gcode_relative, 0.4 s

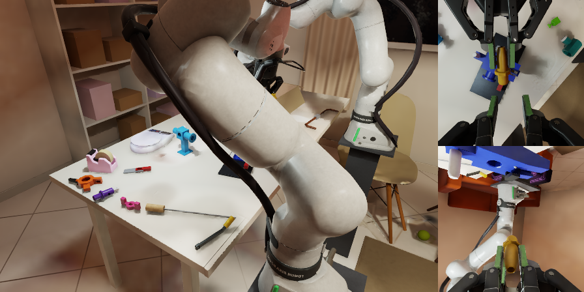R 370 -14 259, -57 73 -36, -75 -65 -14, 19. L 318 28 300, 23 -26 -94, -76 -65 0, 31. Camera -104 936 642, 49 -73 -48, -83 -55 -1

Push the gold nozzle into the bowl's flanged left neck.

T1 G91 G1 X-4.2 Y3.1 Z1.6 A0.8 B0.9 C-0.2 S0.0
T2 G91 G1 X0.5 Y-0.6 Z-0.4 A0.2 B-0.2 C0.2 S31.5
